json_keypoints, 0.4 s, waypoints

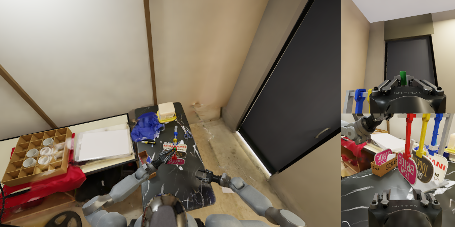R 392 -237 190, 43 80 -42, 88 -47 0, 53. L 498 -50 382, 46 -78 42, -86 -51 0, 15. Camera -47 -12 1398, 66 -1 -75, -1 -100 1
{"right": {"points": [341.0, -333.0, 240.3, 360.2, -219.9, 189.7, 424.5, -254.3, 189.7]}, "left": {"points": [441.9, 43.7, 331.8, 482.6, -58.9, 382.0, 512.4, -41.2, 382.0]}}

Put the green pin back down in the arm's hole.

{"right": {"points": [340.8, -333.0, 240.3, 360.3, -219.8, 189.7, 424.6, -254.4, 189.9]}, "left": {"points": [441.6, 44.1, 322.3, 489.2, -54.4, 372.6, 506.3, -44.1, 372.5]}}
